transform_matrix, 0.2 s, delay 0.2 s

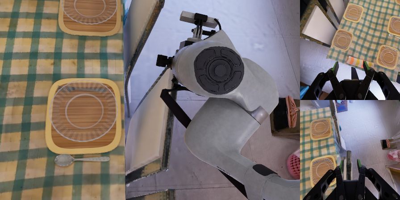R 703 -465 278, 48 -28 -83, -49 -87 1, 51. L 348 446 392, 48 0 -88, 1 -100 1, 87. Camera 427 -166 859, 32 -28 -91, -39 -91 15
right matrix: 0.726 -0.493 0.479 0.703 -0.403 -0.870 -0.284 -0.465 0.557 0.013 -0.830 0.278; gripper: 0.051
left matrix: 0.879 0.014 0.477 0.348 0.018 -1.000 -0.004 0.446 0.477 0.012 -0.879 0.392; gripper: 0.087

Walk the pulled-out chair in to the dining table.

right matrix: 0.696 -0.499 0.517 0.730 -0.401 -0.867 -0.296 -0.470 0.596 -0.002 -0.803 0.270; gripper: 0.050
